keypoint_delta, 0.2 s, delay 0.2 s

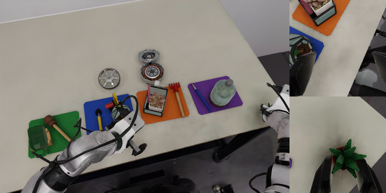R 453 694 320, 35 77 54, 84 0 -54, 32. L -29 607 203, 46 78 42, 64 4 -77, 82. Camera 712, 0 88 48, 100 0 0

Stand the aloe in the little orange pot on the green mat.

R500475500527501482473501517 L500500500503500496497500503
